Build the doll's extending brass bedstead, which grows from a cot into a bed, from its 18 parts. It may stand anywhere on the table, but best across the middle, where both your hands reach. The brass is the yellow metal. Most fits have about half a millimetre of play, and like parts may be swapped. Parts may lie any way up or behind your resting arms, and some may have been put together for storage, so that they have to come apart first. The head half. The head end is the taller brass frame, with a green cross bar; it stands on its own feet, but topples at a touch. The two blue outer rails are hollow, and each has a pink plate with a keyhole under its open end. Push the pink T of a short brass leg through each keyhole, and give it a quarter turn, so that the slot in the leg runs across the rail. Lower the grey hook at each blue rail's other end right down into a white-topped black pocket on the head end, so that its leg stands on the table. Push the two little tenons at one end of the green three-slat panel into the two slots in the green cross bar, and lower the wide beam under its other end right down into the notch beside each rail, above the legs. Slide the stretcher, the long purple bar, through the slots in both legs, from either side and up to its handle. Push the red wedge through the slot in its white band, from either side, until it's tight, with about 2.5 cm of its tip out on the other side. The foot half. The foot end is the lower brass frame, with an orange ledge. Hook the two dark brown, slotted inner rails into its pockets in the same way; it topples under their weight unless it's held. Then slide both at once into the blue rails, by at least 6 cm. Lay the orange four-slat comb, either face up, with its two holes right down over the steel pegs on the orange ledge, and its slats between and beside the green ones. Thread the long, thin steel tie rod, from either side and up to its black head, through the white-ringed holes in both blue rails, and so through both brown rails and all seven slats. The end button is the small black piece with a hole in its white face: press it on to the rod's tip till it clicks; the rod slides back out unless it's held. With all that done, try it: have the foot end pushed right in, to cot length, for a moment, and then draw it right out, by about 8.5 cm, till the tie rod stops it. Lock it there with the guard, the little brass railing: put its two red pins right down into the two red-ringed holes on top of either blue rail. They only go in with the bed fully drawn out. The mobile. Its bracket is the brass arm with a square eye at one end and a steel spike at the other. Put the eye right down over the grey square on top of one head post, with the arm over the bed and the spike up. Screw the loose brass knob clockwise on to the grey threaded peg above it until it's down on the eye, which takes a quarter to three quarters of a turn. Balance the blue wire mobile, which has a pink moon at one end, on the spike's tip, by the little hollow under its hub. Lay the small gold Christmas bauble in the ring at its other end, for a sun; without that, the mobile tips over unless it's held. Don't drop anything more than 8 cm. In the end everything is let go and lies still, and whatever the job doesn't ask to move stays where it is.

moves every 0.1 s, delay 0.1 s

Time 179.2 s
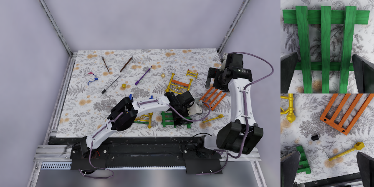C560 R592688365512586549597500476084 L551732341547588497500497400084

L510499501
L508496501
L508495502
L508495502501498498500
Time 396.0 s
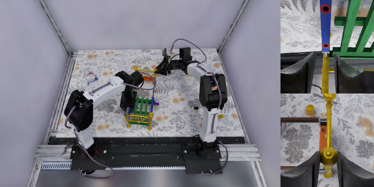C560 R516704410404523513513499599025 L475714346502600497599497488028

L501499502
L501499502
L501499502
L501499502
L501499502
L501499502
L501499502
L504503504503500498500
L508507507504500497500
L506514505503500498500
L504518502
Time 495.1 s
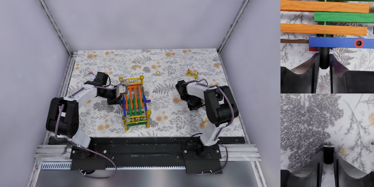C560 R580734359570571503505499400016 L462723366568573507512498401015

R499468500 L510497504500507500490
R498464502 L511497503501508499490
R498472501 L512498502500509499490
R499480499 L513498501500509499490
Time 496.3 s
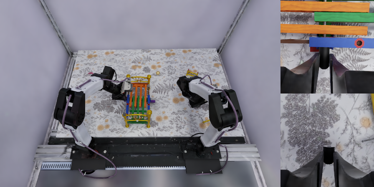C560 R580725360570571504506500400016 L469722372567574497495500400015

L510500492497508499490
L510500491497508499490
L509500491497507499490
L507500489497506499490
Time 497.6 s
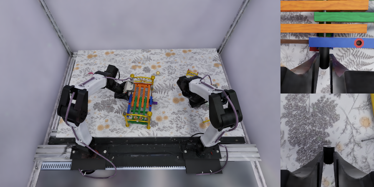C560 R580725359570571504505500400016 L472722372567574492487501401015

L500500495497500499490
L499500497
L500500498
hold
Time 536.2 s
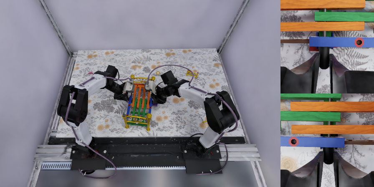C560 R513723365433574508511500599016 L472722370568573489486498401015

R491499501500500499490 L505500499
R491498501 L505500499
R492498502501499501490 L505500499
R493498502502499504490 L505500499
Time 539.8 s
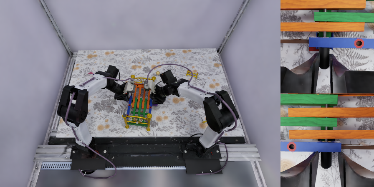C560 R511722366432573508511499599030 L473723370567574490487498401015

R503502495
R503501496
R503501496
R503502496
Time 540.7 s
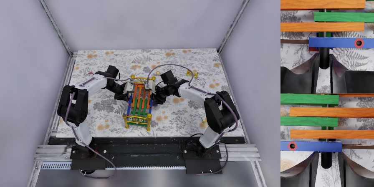C560 R511722365431572508510499599030 L473723370568573489486498401015

R502502498
R502502499
R502501500
R502501501
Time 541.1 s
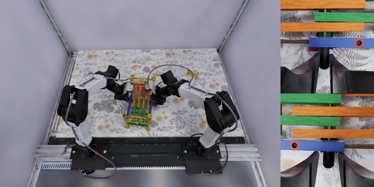C560 R512722365432573507510500599030 L473723370568573489486498401015

R502501501
hold
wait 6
R504499498500499498500
R508498494498498498500
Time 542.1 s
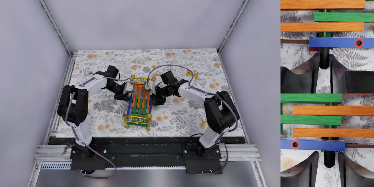C560 R512723364432573507510500599030 L473723370568573489486498401015

R515489492498498498500
R521479493
R521472496500498502500
R518468497500497504500
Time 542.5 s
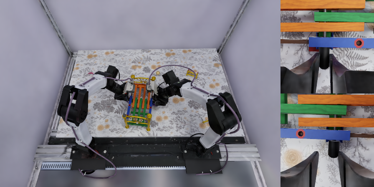C560 R518720362434575506510502599030 L473723370568573489486498401015

R511462514501494512500
R506456531502492520500
R506459562505495526500
R507470583507497530500
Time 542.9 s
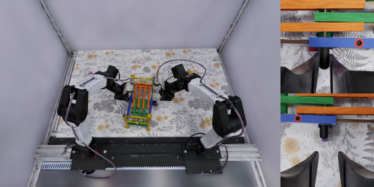C560 R523707371426566509510498599030 L473723370568573489486498401015

R502495572503498524508
R496510556501498519508
R488507530501496513506
R484498516502495510500
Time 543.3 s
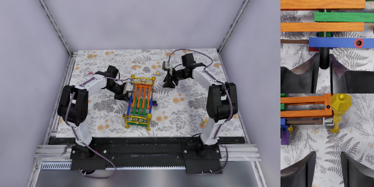C560 R527712390416554511514501599038 L473723370568573489486498401015

R487491510503495508500
R488490507503496507500
R490492506502496506500
R491495505502497505500
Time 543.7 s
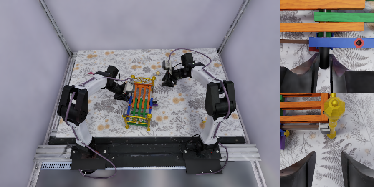C560 R526710391415551511513499599038 L473723370568573489486498401015

R491496505501497504500
R491496505501497504500
R492497505501497504500
R495499503500498503500
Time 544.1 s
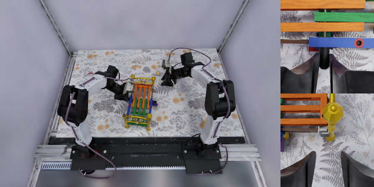C560 R524709392413549510511499599038 L473723370568573489486498401015

R498501501
hold
hold
hold
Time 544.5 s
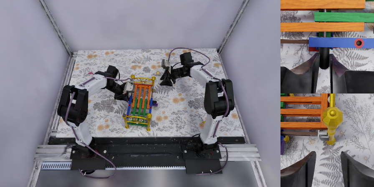C560 R523709392412547509510499599038 L473723370568573489486498401015

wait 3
R497501503501501499500
R494502507501502499500
R486506508
R481511508
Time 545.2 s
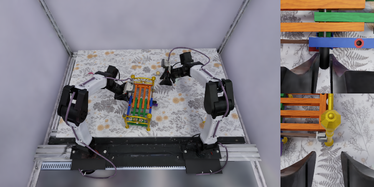C560 R522709394412547510509497600038 L473723370568573489486498401015

R480513507499502498500
R484513507499502497500
R489512506499503497500
R493510506499503497500
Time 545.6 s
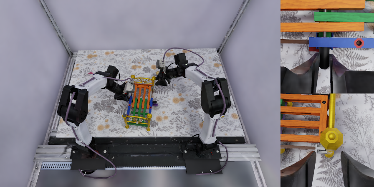C560 R515712394412546507507498600038 L473723370568573489486498401015

R494508506500504497500
R496507505499504497500
R496508504499503497500
R497510502498503497500
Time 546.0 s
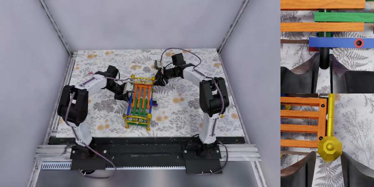C560 R512713395411546507507497600038 L473723370568573489486498401015

R496511501498503497500
R498510501498503497500
R499508501499503497500
R502508501498503496500
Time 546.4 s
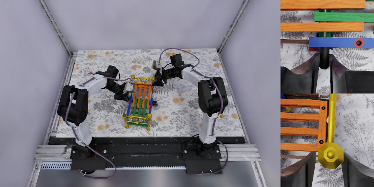C560 R511713395411546507507497600038 L473723370568573489486498401015

R503509501498503496500
R503509501498503496500
R503508501498503496500
R503506500498503497500
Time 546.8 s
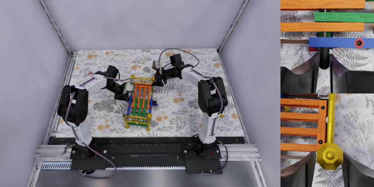C560 R511714395412547508507497600038 L473723370568573489486498401015

R502504500498502498500
R501503499
R501502498
R501502498
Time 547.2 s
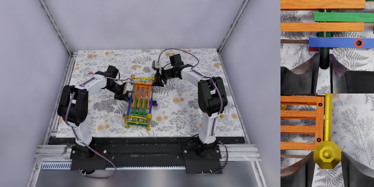C560 R512715395413549509509498600038 L473723370568573489486498401015

R500502498
R500501498
R500501498
R500501498
R500501498
hold
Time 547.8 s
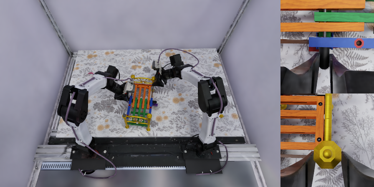C560 R512715395413549509509499600038 L473723370568573489486498401015

hold
R500501499500500500462
R500501499500500500462
R500501499500500500474
R499500499500500500485
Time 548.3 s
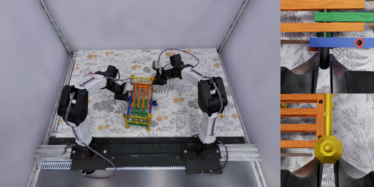C560 R512715395413549509510499600015 L473722370568573489487498401015

R499500499500500500485
R499500499500500501485
hold
hold
hold
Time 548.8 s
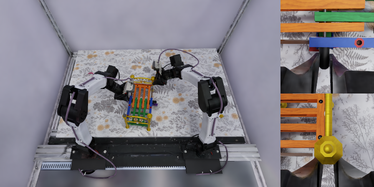C560 R512716395413549509510499599015 L473722370568573489487498401015

hold
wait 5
R499499498
R498499497
R498499492
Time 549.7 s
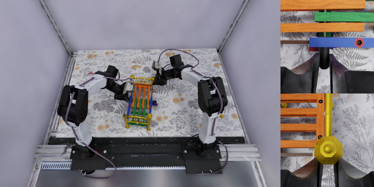C560 R512716395413549509510499599015 L473722370568573489487498401015

R498499488
R497499487
R497499486
R497499484498498498490
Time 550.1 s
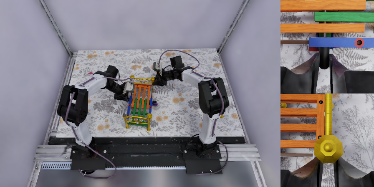C560 R512716394413547511511497599015 L472722370568573489487498401015

R496499482498498498490
R496499482498498498490
R496499481498498498490
R496499482498498498490
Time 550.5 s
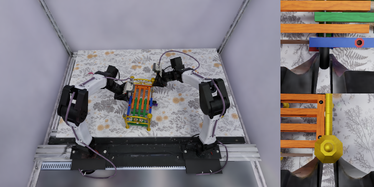C560 R512716392413548511511497599015 L472722370568573489487497401015

R497499484498498499490
R497499487498498499490
R497499488498498499490
R497499490498498499490
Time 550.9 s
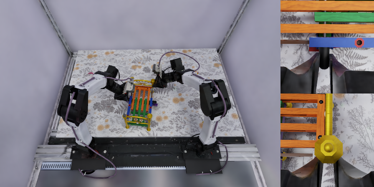C560 R512716391413548511511497599015 L472722370568573489487497401015

R497499490498498499490
R497499490498498499490
R497499490498498499490
R498499490498498499490
R498499492498498499490
R498499493
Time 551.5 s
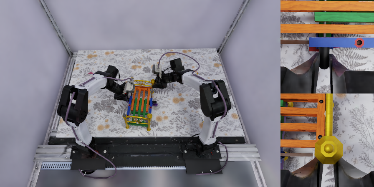C560 R511716389414549511511497599015 L472722370568573489487497401015

R498499495
R499499497
R499499498
R499499499
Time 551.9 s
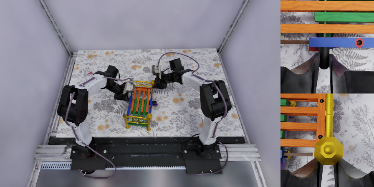C560 R511716388414550510510497599015 L473723370568573489487497401015

R499498499
hold
R499498500
R499498500
R499498501
R498498501
R499498501
R498498499
R498498498
R498499493
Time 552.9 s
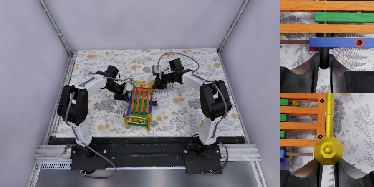C560 R511716388414550509509498600015 L473723370568573489487497401015

R497499488
R497499482
R496499478
R496499480
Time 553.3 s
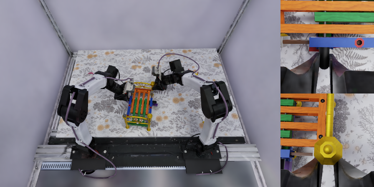C560 R511716383414550507508500600015 L473723370568573489487497401015

R496499485
R497499490502502501490
R497499493502502501490
R497499494502503501490
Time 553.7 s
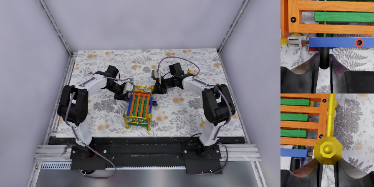C560 R510716378413549506507501600015 L473723370568573489487497401015

R497499494503503500490
R497499496502503500490
R497499497502503500490
R497499496502503500490
